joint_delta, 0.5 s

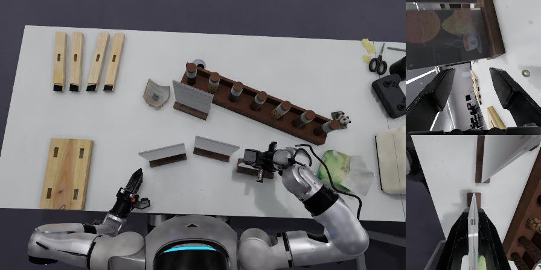R joints -100 -99 94 -31 49 45 59, 214 -184 153, 6 29 -96, 98 -22 0, 6. L joints -31 84 -121 -40 21 46 66, 192 161 78, 89 -40 -20, -16 14 -98, 55. Camera 155 2 849, 20 -5 -98, -2 -100 5

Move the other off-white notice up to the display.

R483547494612471481568494 L500500500500500500500501
